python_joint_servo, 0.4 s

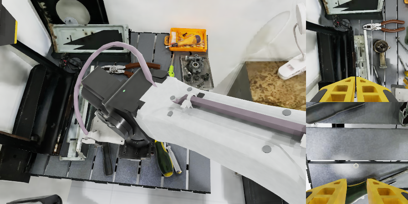R joints 58 104 74 -53 -2 -33, 183 74 71, 4 13 -99, 100 3 4, 21. L joints 12 77 99 -85 7 11, 274 270 310, 46 -2 -89, -1 -100 2, 0. Camera 48 3 555, 45 9 -89, 10 -99 -5
right.servo_j([1.013, 1.809, 1.288, -0.927, -0.029, -0.584])
right.gripper.move(0.021)
left.servo_j([0.218, 1.350, 1.723, -1.483, 0.123, 0.194])
left.gripper.move(0.000)

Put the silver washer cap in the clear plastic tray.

right.servo_j([0.995, 1.849, 1.292, -0.933, -0.056, -0.660])
right.gripper.move(0.022)
